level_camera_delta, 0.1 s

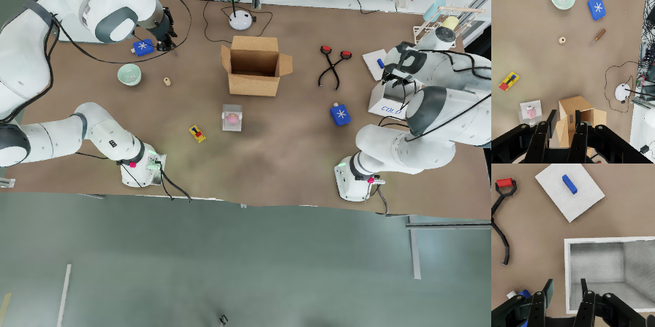R 680 1024 661, 4 99 11, 95 -1 -30, 44. L -253 737 648, 10 94 33, 10 -34 93, 31. Camera 1201, 1 97 26, 100 -1 0

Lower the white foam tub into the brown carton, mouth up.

R499508499501500500501 L500500501500500500499
